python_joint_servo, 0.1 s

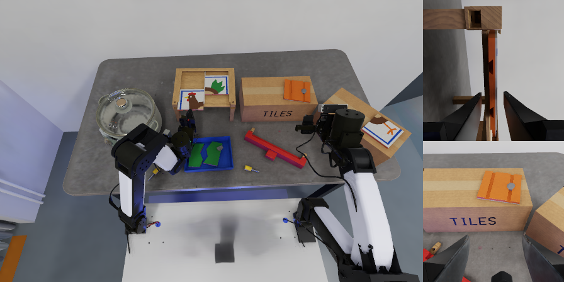R joints -2 43 50 -36 0 1, 278 -316 260, 85 -5 -53, -6 -100 0, 51. L joints -36 114 33 83 -28 -89, 412 106 124, 99 -14 -2, 2 0 100, 21. Camera -117 22 862, 47 0 -88, -3 -100 -2
right.servo_j([-0.041, 0.743, 0.865, -0.631, 0.003, 0.010])
right.gripper.move(0.051)
left.servo_j([-0.635, 1.995, 0.584, 1.446, -0.488, -1.554])
left.gripper.move(0.021)

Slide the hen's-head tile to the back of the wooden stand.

left.servo_j([-0.696, 1.952, 0.614, 1.271, -0.665, -1.622])
left.gripper.move(0.022)
